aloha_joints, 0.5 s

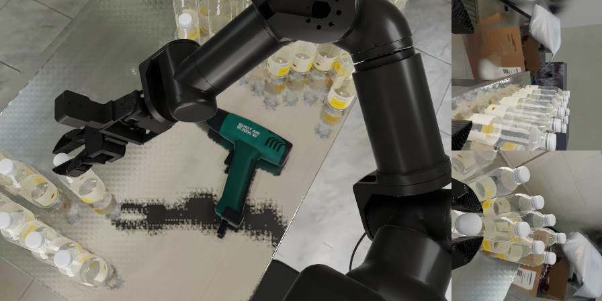R joints 49 -146 -30 -106 -120 -6 -6, 603 -75 228, 63 51 -59, 63 -78 0, 32. L joints 45 12 5 -147 12 22 -2, 373 220 129, 95 -15 -27, -16 -99 1, 105. Camera 166 24 1007, 19 -33 -92, -86 -50 0
[0.782, 0.207, 0.094, -2.564, 0.202, 0.390, -0.031, 1.00, 0.862, -2.551, -0.528, -1.854, -2.094, -0.098, -0.102, 0.30]

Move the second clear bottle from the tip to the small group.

[0.782, 0.207, 0.094, -2.564, 0.202, 0.390, -0.031, 1.00, 0.854, -2.552, -0.529, -1.850, -2.094, -0.107, -0.101, 0.19]
